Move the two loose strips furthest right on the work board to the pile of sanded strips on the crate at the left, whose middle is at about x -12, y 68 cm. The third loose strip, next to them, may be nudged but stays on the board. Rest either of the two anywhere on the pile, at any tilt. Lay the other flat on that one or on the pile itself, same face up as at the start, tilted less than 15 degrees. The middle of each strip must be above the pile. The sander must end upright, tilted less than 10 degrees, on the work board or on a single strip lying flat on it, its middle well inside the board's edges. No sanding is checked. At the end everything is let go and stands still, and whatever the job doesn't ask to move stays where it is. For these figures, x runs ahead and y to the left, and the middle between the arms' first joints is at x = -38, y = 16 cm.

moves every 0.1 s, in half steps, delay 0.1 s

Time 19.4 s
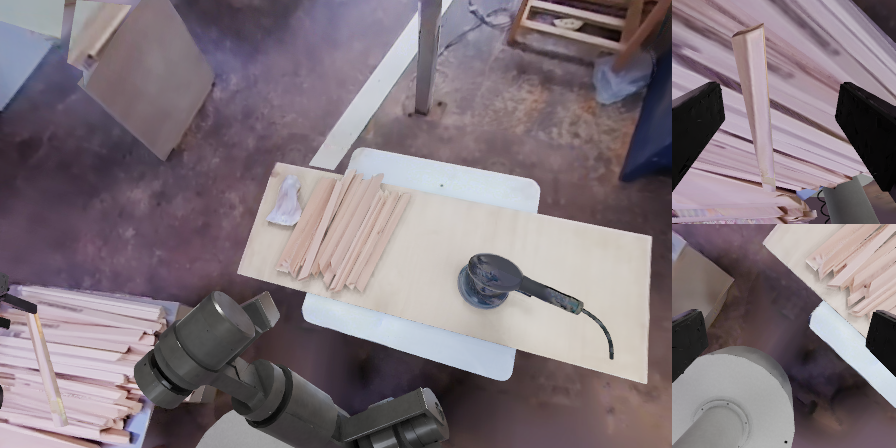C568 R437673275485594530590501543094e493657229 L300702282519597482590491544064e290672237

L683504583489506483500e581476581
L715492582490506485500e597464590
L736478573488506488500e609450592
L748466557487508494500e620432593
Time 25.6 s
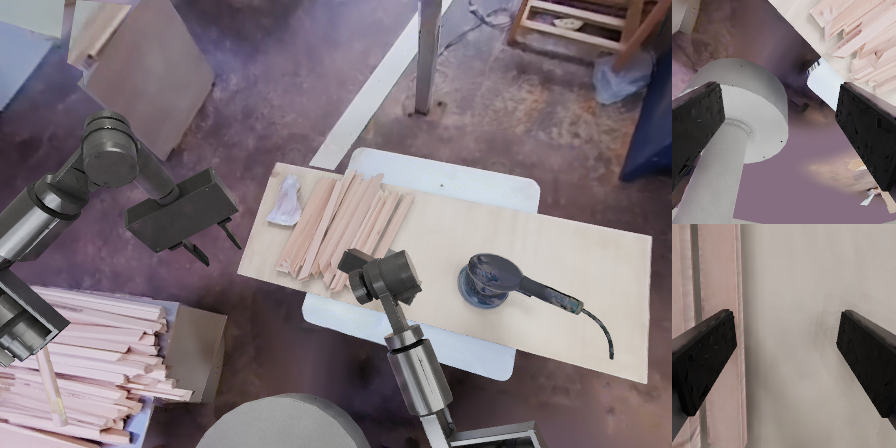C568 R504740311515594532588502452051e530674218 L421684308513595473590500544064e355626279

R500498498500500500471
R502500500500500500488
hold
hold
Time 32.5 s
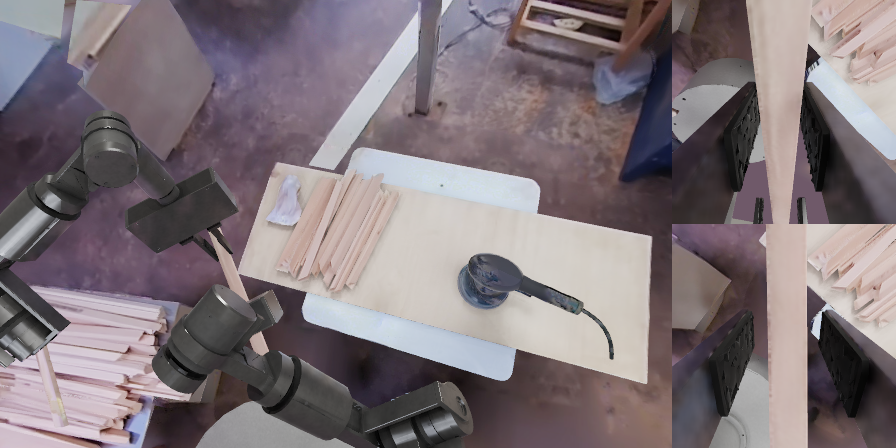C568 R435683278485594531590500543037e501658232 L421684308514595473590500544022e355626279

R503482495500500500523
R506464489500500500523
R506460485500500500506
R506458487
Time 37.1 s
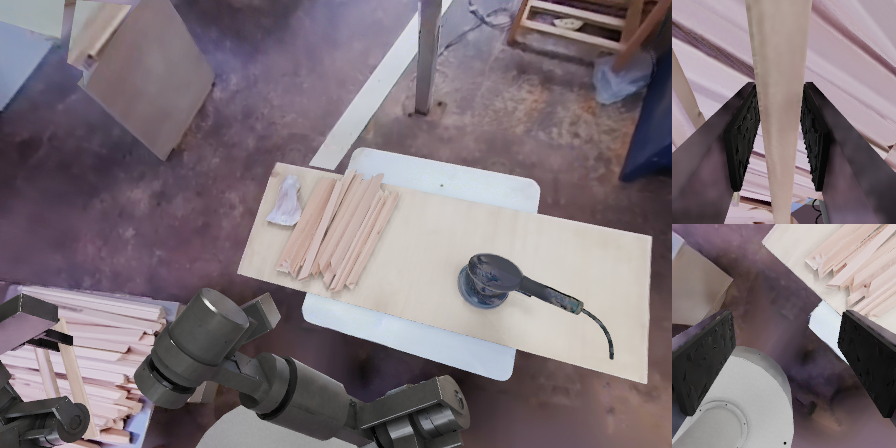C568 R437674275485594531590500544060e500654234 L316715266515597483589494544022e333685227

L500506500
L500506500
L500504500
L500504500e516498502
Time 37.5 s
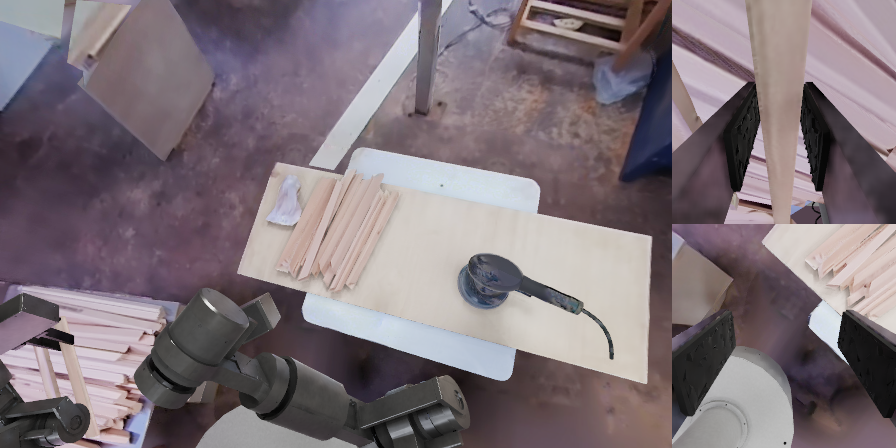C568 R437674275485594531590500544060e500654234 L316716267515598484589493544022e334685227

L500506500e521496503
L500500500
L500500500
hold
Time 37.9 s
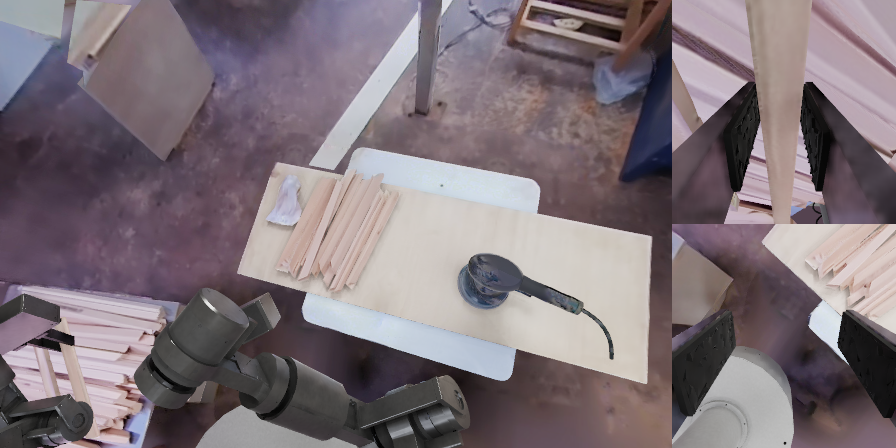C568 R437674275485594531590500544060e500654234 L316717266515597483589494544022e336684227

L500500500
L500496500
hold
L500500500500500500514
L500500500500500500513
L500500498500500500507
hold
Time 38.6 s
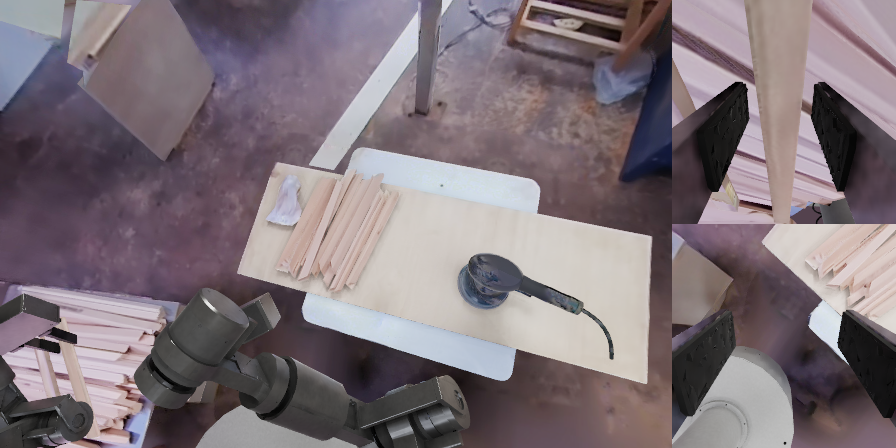C568 R437674275485594531590500544060e500654234 L316717266515597484589494544035e336684227

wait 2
L497480507
L496460511
L490446524500500500529
L483438535500500500529
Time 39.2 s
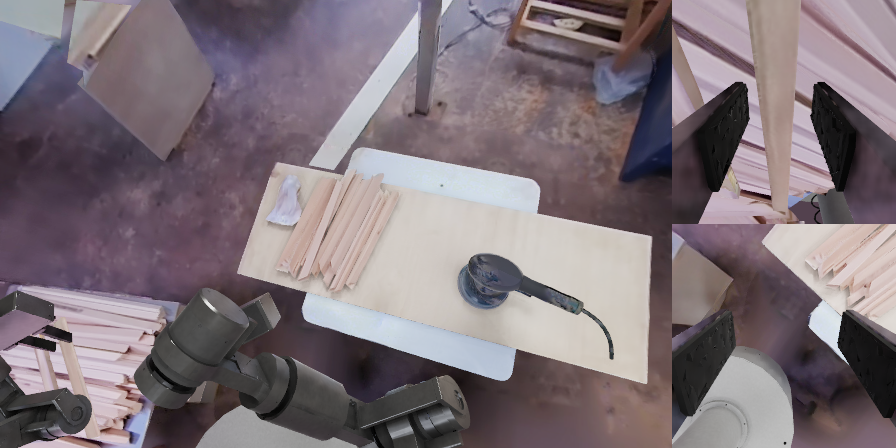C568 R437674275485594531590500544060e500654234 L315711268516597483589493544044e336682232

L483446533500500500511e506460564
L486456526e534454562
L494476515
L501494506
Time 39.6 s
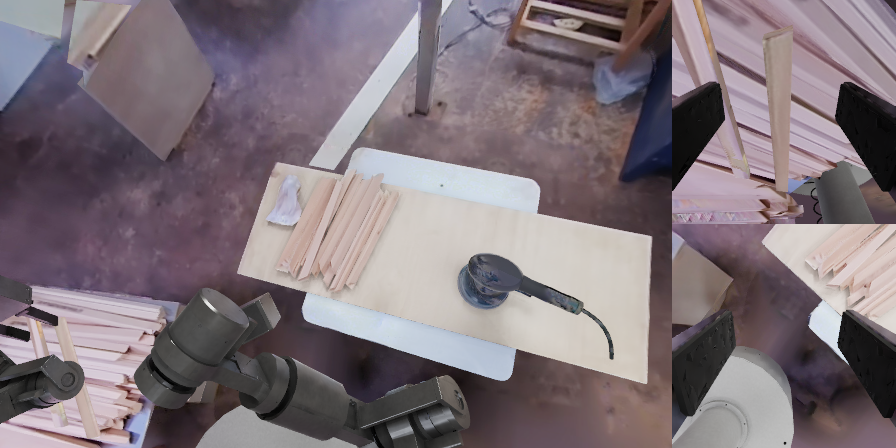C568 R437674275485594531590500544060e500654234 L312701274515597483590494544064e337674244

hold
hold
hold
hold
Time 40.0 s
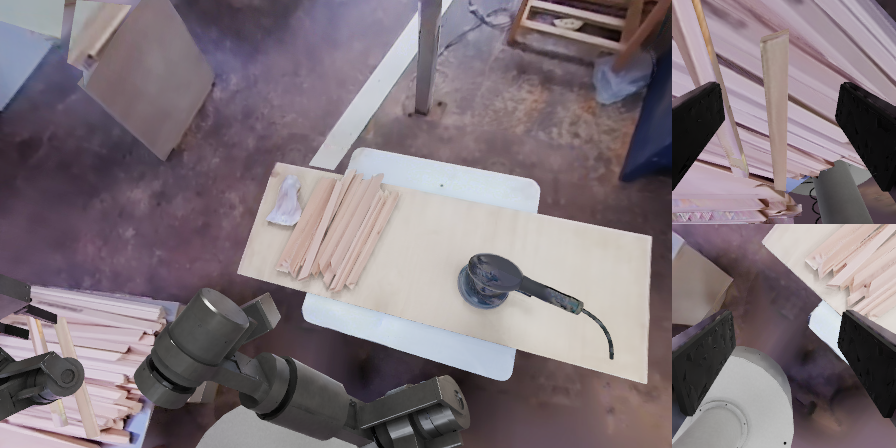C568 R437674275485594531590500544060e500654234 L312700274515597483590493544064e337673245

hold
hold
hold
hold
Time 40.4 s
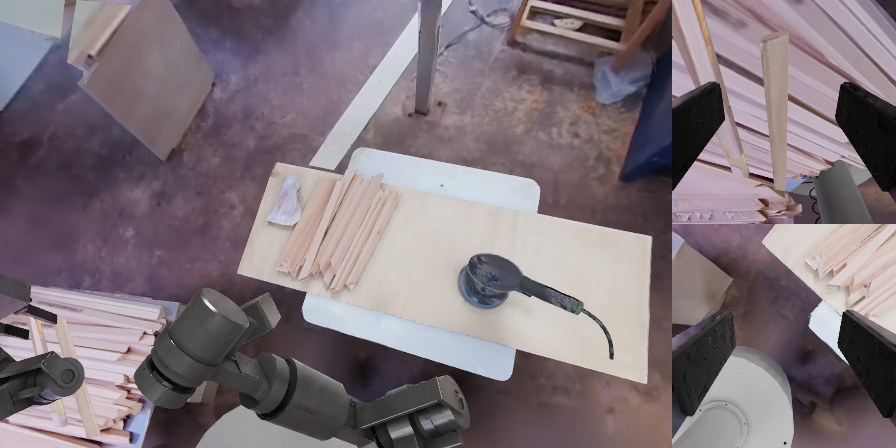C568 R437674275485594531590500544060e500654234 L312700274515597483590493544064e337673245

hold
hold
hold
hold
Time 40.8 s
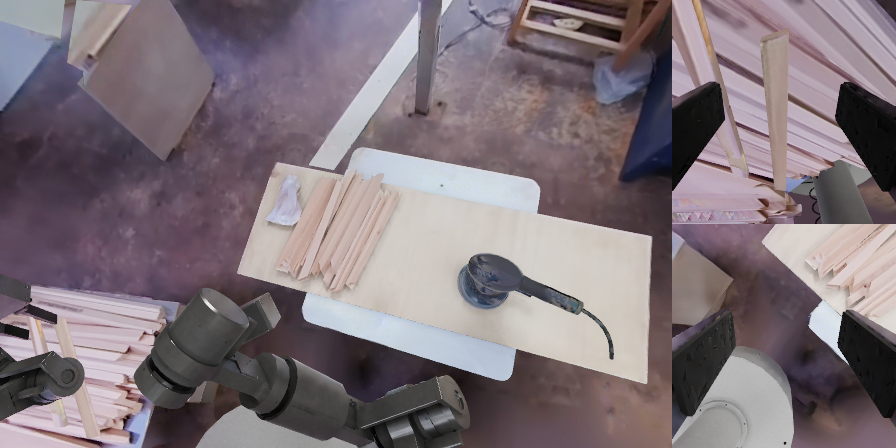C568 R437674275485594531590500544060e500654234 L312700274515597483590493544064e337673245

hold
hold
hold
hold
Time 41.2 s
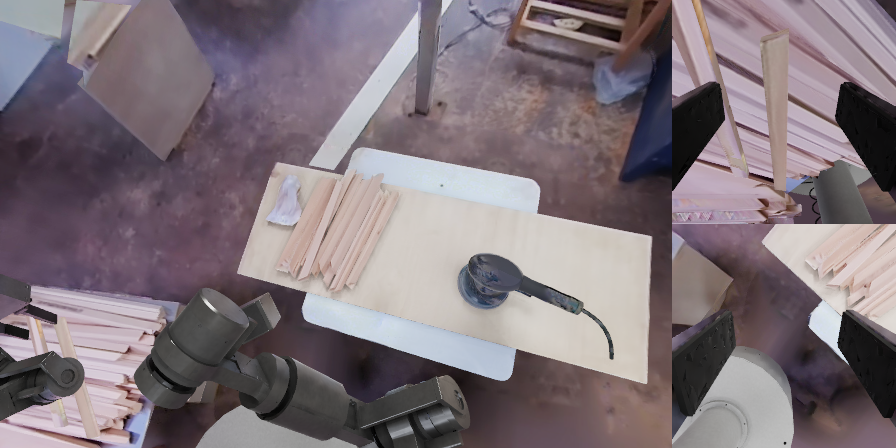C568 R437674275485594531590500544060e500654234 L312700274515597483590493544064e337673245

done
